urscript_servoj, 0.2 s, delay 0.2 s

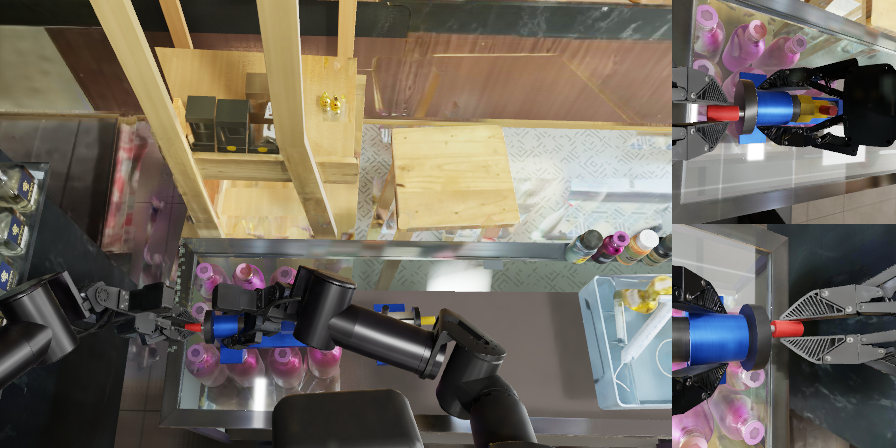R joints -47 -5 74 -87 -15 54 35, 342 218 73, -4 59 -81, 100 3 -3, 49. L joints 66 99 33 -107 33 1 -43, 331 294 117, 2 -52 -85, -100 -5 0, 17. Camera 52 12 1342, 39 -1 -92, 2 -100 2
servoj([-0.8139, -0.0896, 1.2839, -1.5239, -0.2647, 0.9381, 0.6022]) # right
rq_move(134) # right
servoj([1.1598, 1.7296, 0.5730, -1.8686, 0.5767, 0.0167, -0.7423]) # left
rq_move(213) # left

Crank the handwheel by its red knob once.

servoj([-0.8130, -0.0907, 1.2833, -1.5210, -0.2625, 0.9395, 0.5962]) # right
rq_move(101) # right
rq_move(255) # left
